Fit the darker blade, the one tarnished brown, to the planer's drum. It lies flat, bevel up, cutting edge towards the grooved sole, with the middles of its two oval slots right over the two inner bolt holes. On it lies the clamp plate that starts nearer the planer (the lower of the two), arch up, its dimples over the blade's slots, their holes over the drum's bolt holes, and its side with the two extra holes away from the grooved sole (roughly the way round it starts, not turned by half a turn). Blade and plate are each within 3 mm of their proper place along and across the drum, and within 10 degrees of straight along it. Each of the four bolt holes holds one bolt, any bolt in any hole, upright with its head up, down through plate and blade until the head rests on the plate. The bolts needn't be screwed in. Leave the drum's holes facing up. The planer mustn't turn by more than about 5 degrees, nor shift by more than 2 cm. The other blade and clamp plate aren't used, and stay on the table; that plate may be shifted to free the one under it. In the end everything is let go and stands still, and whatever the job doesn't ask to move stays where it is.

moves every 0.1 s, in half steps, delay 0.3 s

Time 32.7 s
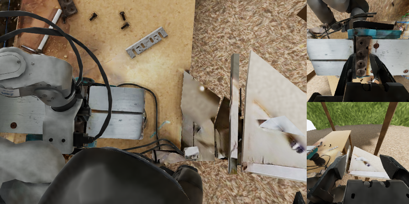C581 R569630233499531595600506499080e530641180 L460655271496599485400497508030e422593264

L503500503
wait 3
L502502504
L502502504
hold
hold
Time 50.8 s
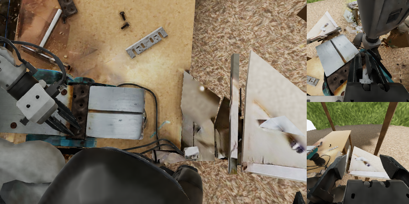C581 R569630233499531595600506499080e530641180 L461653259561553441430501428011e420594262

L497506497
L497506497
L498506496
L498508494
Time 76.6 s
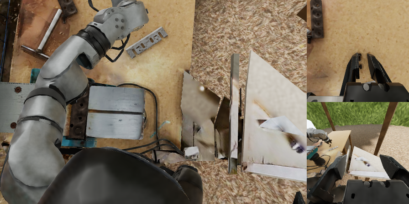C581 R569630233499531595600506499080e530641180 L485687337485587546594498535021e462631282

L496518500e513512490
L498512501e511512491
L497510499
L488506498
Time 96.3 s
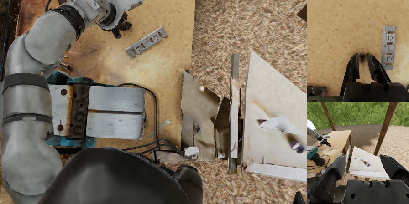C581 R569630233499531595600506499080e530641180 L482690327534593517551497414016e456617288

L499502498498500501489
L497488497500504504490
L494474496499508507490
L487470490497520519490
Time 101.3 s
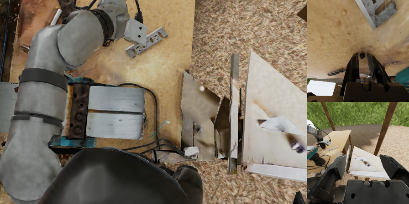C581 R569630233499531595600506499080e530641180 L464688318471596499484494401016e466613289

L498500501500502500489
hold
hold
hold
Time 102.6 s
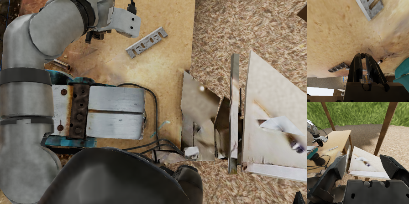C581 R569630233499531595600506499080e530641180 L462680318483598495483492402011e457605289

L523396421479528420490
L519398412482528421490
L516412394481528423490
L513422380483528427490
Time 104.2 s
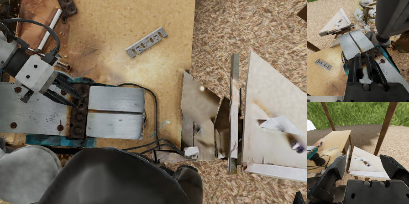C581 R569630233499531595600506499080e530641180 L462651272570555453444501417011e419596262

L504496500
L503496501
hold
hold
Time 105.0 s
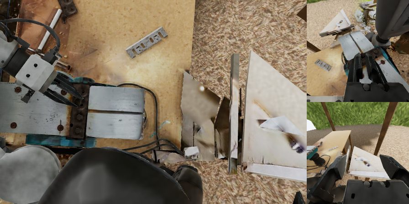C581 R569630233499531595600506499080e530641180 L462650272571553453444500417011e420596262

L499508498
L497510499
L497510499
L496510500502500499490
L496508500
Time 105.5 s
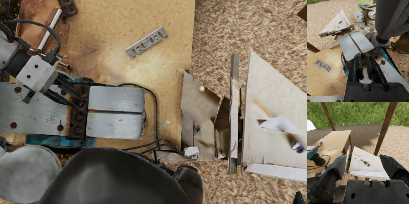C581 R569630233499531595600506499080e530641180 L462651272571553453444501417011e420596263

L497506499
L497502499
hold
L497502497
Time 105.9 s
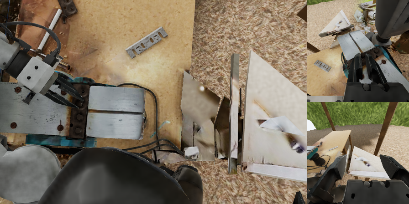C581 R569630233499531595600506499080e530641180 L462652272571552453444502417011e420597264

L497502499
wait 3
L500504500
L500506500
L498508501
L500506500
L500506500
L500504500
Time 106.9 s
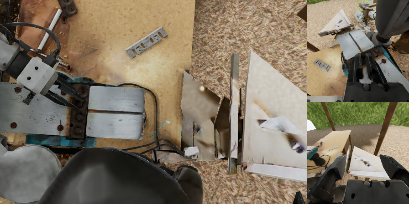C581 R569630233499531595600506499080e530641180 L462653272571553453444501417011e420597264

L500506500
L500506500
L500506500
L500504500
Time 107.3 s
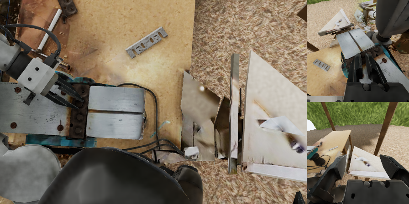C581 R569630233499531595600506499080e530641180 L462654272571553453444501417011e421597265

L500504500
L500506500
L500506500
L500506500
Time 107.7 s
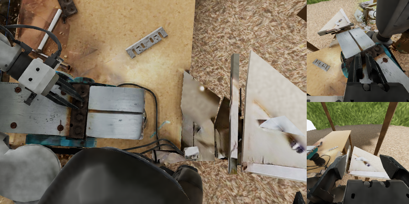C581 R569630233499531595600506499080e530641180 L462654272571553453444501417011e421597266

L500504500
L500506500
L500506500
L500506500
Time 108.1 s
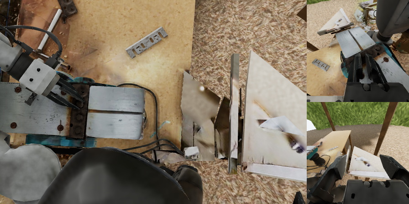C581 R569630233499531595600506499080e530641180 L462655272571553453444501417011e422598267

L500506500
L500506500
hold
hold
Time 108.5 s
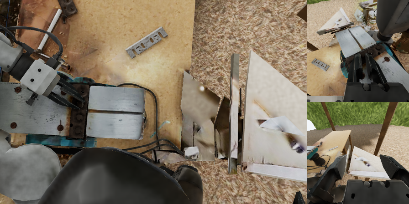C581 R569630233499531595600506499080e530641180 L462656272571553453444501417011e422598268

hold
hold
L499500498500500500514
L500500500500500500510
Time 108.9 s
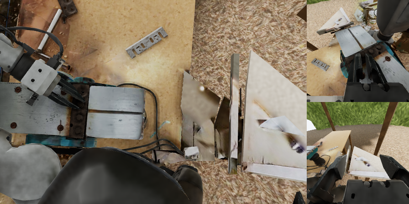C581 R569630233499531595600506499080e530641180 L462657272571553453444502417011e423598268

L500500500500500500508
hold
hold
hold
L496484502
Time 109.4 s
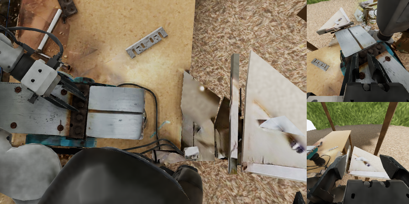C581 R569630233499531595600506499080e530641180 L462657272571553453444502417021e422598268

L492470506
L496472528500488504500
L505482548498476505500
L509498574498462510500
L513506592498452512500
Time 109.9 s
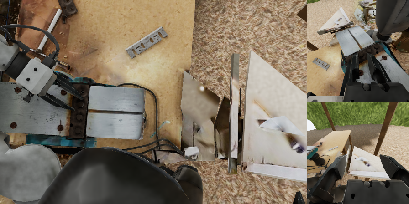C581 R569630233499531595600506499080e530641180 L460654273570554454444502417021e421597266

L512516616497438514500
L510520628497432514500
L503528631496426517500
L495534628494422518500
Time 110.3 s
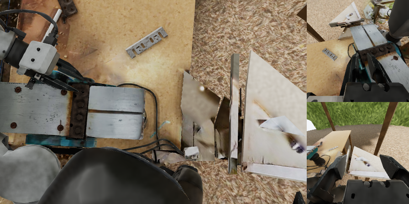C581 R569630233499531595600506499080e530641180 L462655283575558468463497407021e421597266

L489542619492420518500
L484548613490420517500
L475554601488420518500
L470554595486418519500
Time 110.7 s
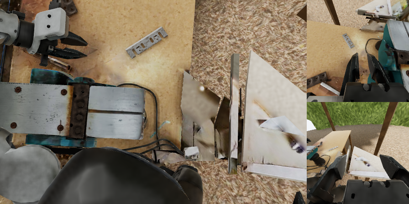C581 R569630233499531595600506499080e530641180 L463661302574567498505492400021e424598270

L464550585486416519495
L460546575486416519495e519522520
L453540563485414517500e516522517
L457530557485416517500
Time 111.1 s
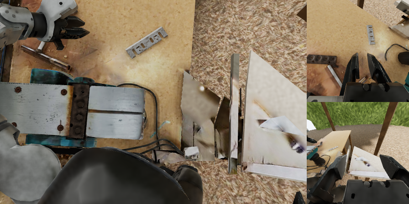C581 R569630233499531595600506499080e530641180 L461671317559577524550489414020e428600276

L460516549486418514500
L454516535484420513500
L464496533488430507500
L479474539494440502500
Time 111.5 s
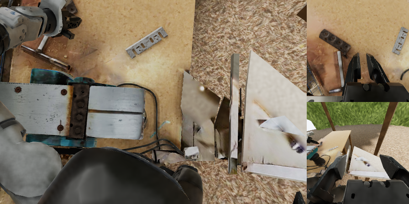C581 R569630233499531595600506499080e530641180 L454680325531587539586492450016e431605279

L480478530498452501500
L482492518498462501500
L491504515499478498500
L499512513501490497500
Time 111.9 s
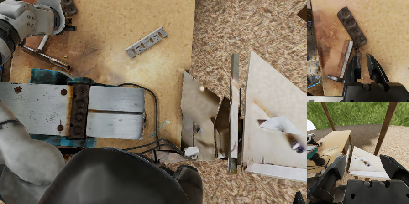C581 R569630233499531595600506499080e530641180 L448685328506593537599498488016e432614278

L498508510
L498496512
L498490512
L499490509e498506496
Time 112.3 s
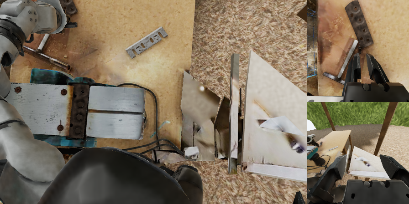C581 R569630233499531595600506499080e530641180 L447688328502594535600498501016e434619279

L501490508
L504488509
L500488511
L500494504
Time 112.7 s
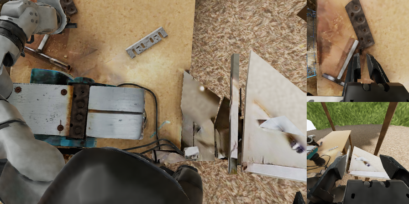C581 R569630233499531595600506499080e530641180 L447689329501594535600498501016e434620279

L499496503
hold
hold
hold
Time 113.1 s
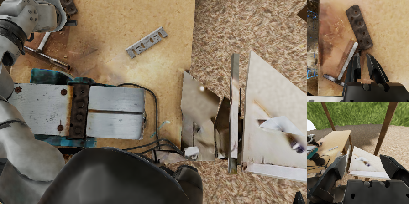C581 R569630233499531595600506499080e530641180 L447687330502593536600498501016e434620279

hold
hold
hold
L497508499
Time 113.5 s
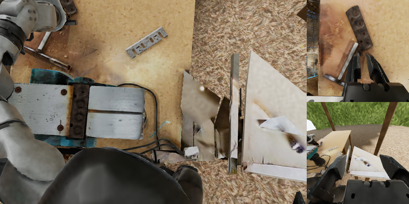C581 R569630233499531595600506499080e530641180 L447687330502593536600498501016e434620279

L493516499502500499500
L496520500
L498518501
L501514502
L498512501e504520494
L498508501e502518495
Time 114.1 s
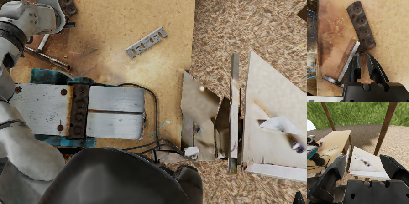C581 R569630233499531595600506499080e530641180 L446689330502593537600498501016e435621278

hold
L504502498
hold
L504502498500502500483
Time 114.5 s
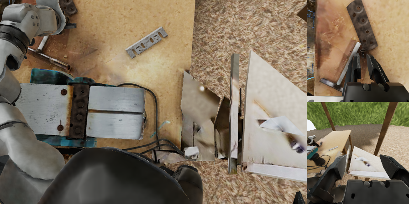C581 R569630233499531595600506499080e530641180 L445691330501593538600498502016e435624278

L504502498500502500483
L502500499500500500495
hold
hold
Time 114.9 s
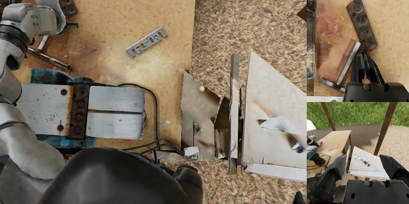C581 R569630233499531595600506499080e530641180 L446691330502593537600498502005e435624278

hold
L504488498500506500496
L506474498499510503496
L516468496495528509496
L522470495492540512496
L530472488489560520496
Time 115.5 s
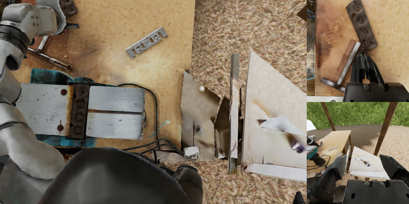C581 R569630233499531595600506499080e530641180 L446690330501593537600499500004e435623278

L528476480485570526496
L535484470481578532496
L539494464479582533496
L539502458478582535496
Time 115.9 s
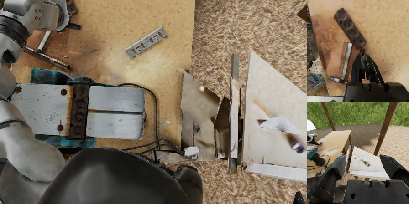C581 R569630233499531595600506499080e530641180 L450685328505595532596504473004e435619280

L542504456475582534496
L542504456476582536496
L541502457478582535496
L536502457479580537496
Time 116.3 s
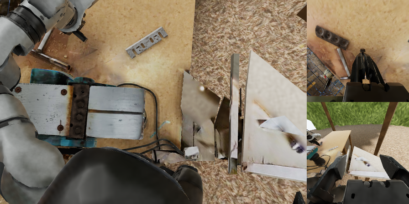C581 R569630233499531595600506499080e530641180 L456683321501598518571512430004e439615283

L536500457478580535496
L531500461482572534496
L525500466483566531496
L521500472487556525496
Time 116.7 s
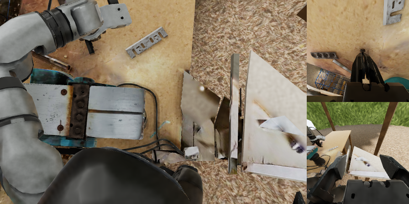C581 R569630233499531595600506499080e530641180 L462682314489599506526508404004e447613286

L519500479489548520496
L512510488495530513496
L508518499499518507496
L505512507501508502496
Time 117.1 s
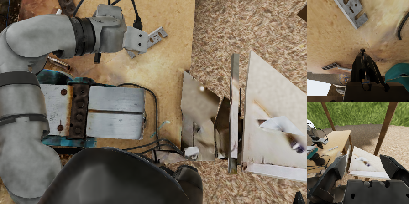C581 R569630233499531595600506499080e530641180 L466682309474597501488498401004e454611288

L503502512
L503496512
L504496509
L504496509
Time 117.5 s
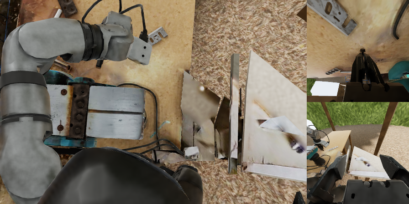C581 R569630233499531595600506499080e530641180 L467684307470595501478494403004e456613289

L504496509
L503496507
L502496506
L502496506
L502498504
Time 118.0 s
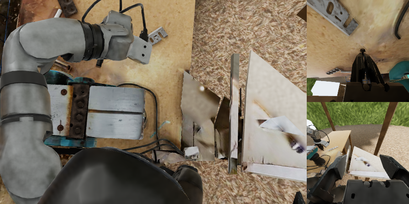C581 R569630233499531595600506499080e530641180 L467684308470595501477494403004e457613289

hold
hold
hold
L500506500
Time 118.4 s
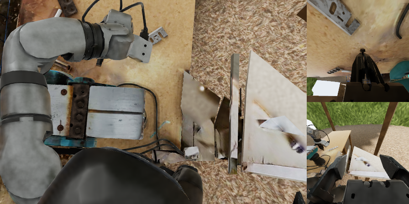C581 R569630233499531595600506499080e530641180 L467684308470595502477495403004e457612289

L502514499
L500516500
L497516499
L498508501
L499506498
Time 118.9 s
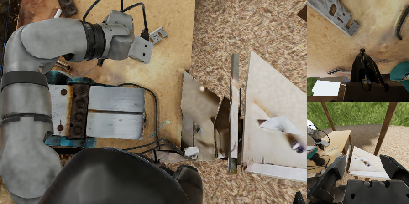C581 R569630233499531595600506499080e530641180 L467685308470595502477495403004e457613289

L499504498500500500517
L499504498500500500517
L498504496500500500513
L498504496
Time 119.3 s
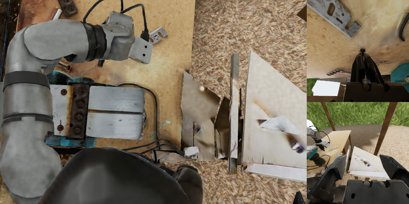C581 R569630233499531595600506499080e530641180 L467686309470595502477495403006e458614289

hold
hold
hold
hold
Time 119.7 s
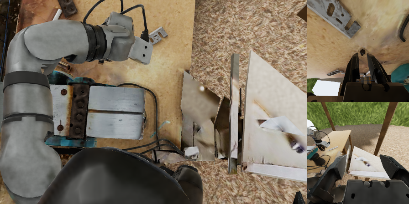C581 R569630233499531595600506499080e530641180 L467686309470595502477495403020e458614288

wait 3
L502504499
L506508498
L508510499500498500500
L510510498
L506506500
L504502498
hold
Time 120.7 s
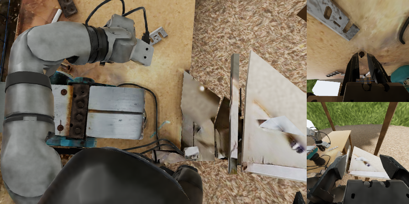C581 R569630233499531595600506499080e530641180 L468688308470595502477495403020e458615288

hold
L502500499498498501480
L504500498498498501479
L501500497498498501489
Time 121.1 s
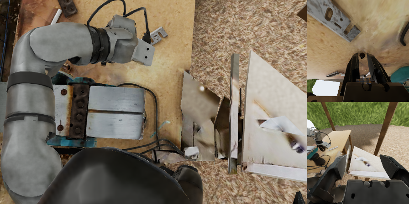C581 R569630233499531595600506499080e530641180 L468688308470595503477495403020e459616288

L502500499499500498489
L501500497499500498489
hold
hold
